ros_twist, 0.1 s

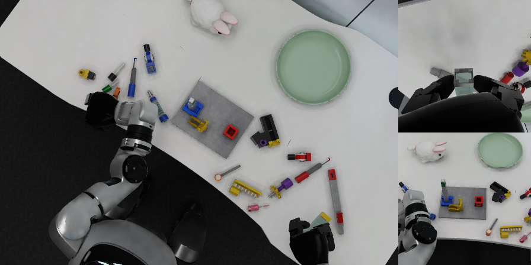R 255 -342 77, 48 -14 -87, 28 96 0, 24, tips -10 59 134, -11 91 131, -47 33 64. L 263 261 22, -1 1 -100, -10 99 1, 25, tips 5 65 124, 7 97 131, 44 39 55. Camera 242 -26 1392, 6 4 -100, 50 -87 0

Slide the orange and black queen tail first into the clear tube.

right_twist: {linear: {x: 0.000, y: 0.000, z: 0.000}, angular: {x: 0.00, y: 0.00, z: 0.00}}
right_gripper: {position: 0.000}
right_thumb: {thumb_x: 0.000, thumb_y: 0.000, thumb_z: 0.000}
right_index: {index_x: 0.000, index_y: 0.000, index_z: 0.000}
right_middle: {middle_x: 0.000, middle_y: 0.000, middle_z: 0.000}
left_twist: {linear: {x: -0.003, y: 0.002, z: -0.025}, angular: {x: 0.03, y: 0.01, z: -0.02}}
left_gripper: {position: 0.023}
left_thumb: {thumb_x: 0.000, thumb_y: 0.000, thumb_z: 0.000}
left_index: {index_x: 0.000, index_y: 0.000, index_z: 0.000}
left_middle: {middle_x: 0.000, middle_y: 0.000, middle_z: 0.000}
